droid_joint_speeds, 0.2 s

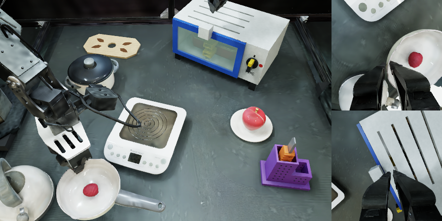R joints -23 -1 11 -13 63 40, 190 -104 195, 30 19 -94, 53 -85 -1, 3. L joints -28 -2 36 -5 45 -66, -169 189 71, -14 -11 -98, -75 -64 18, 3. Camera -425 2 559, 63 2 -77, 1 -100 -2

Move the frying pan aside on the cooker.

[0.00, 0.00, 0.00, 0.00, 0.00, 0.00, 0.97, 0.00, 0.01, 0.01, 0.01, -0.02, -0.01, 1.00]
